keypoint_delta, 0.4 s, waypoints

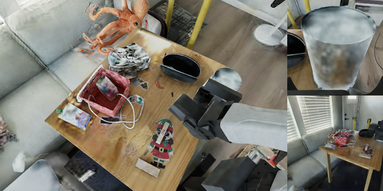R 233 524 218, 51 49 71, 82 -3 -57, 56. Camera 545, 1 89 45, 100 -1 0

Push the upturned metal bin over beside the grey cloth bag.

R534490533466498509484503520
